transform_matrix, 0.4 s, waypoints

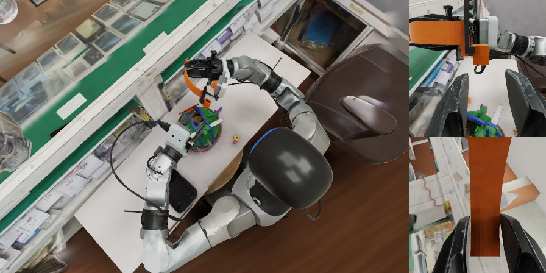R 369 -38 302, 51 82 26, 7 -34 94, 25. L 246 29 292, 24 -97 -9, -97 -24 -1, 31. Camera 82 155 919, 18 -16 -97, -67 -74 0
right matrix: -0.857 0.067 0.511 0.369 0.461 -0.342 0.819 -0.038 0.230 0.937 0.263 0.302; gripper: 0.025
left matrix: 0.016 -0.971 0.240 0.246 -0.090 -0.241 -0.966 0.029 0.996 -0.006 -0.091 0.292; gripper: 0.031

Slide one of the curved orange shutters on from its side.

right matrix: -0.857 0.067 0.511 0.369 0.461 -0.343 0.819 -0.038 0.229 0.937 0.263 0.302; gripper: 0.000
left matrix: 0.012 -0.970 0.245 0.257 -0.091 -0.245 -0.965 -0.002 0.996 -0.011 -0.091 0.290; gripper: 0.030
